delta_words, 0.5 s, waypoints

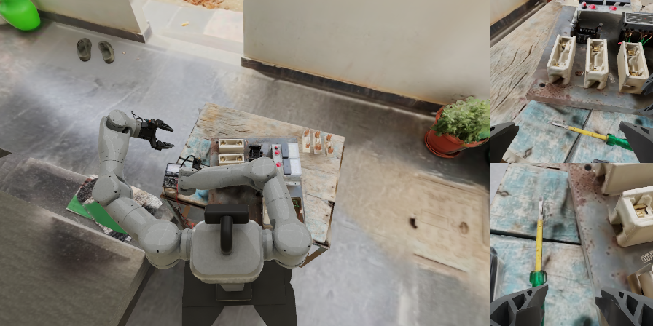R -192 1268 597, 8 83 56, 99 1 -16, 43. L -323 1140 714, 76 64 14, 18 0 -98, 79. Camera 1382, 1 89 46, 100 -2 0

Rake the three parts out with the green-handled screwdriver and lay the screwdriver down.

R left 53 down 8 away 1 tipaway 1 ccw 2 close 1 L right 0 tipaway 0 close 1
